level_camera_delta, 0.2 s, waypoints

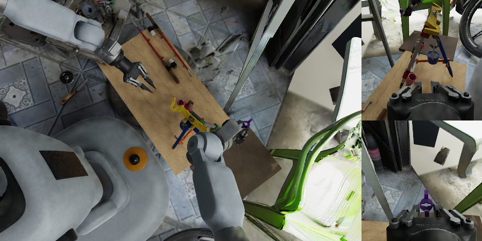R 241 1054 210, 56 73 38, 62 -7 -78, 26. L -103 1064 350, 65 62 -44, -55 0 -83, 19. Camera 1424, 0 98 21, 100 0 0

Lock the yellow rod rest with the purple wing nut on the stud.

R454467523505493497474 L500500500500500500501
